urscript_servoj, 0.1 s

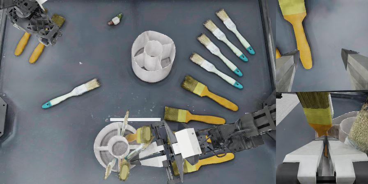R joints 13 23 47 0 -64 -1, -119 2 112, -26 96 -13, 97 26 0, 0. L joints 51 1 35 -1 54 -5, 231 268 82, -1 -4 -100, -55 -83 4, 57. Camera -148 -4 822, 28 0 -96, -1 -100 0
servoj([0.2197, 0.4006, 0.8234, -0.0042, -1.1144, -0.0123]) # right
rq_move(255) # right
servoj([0.8901, 0.0099, 0.6092, -0.0137, 0.9390, -0.0823]) # left
rq_move(21) # left

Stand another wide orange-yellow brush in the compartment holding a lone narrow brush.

servoj([0.2184, 0.4299, 0.8498, -0.0052, -1.0897, -0.0093]) # right
servoj([0.9701, 0.1620, 0.4570, 0.0024, 1.0557, -0.1123]) # left
rq_move(18) # left
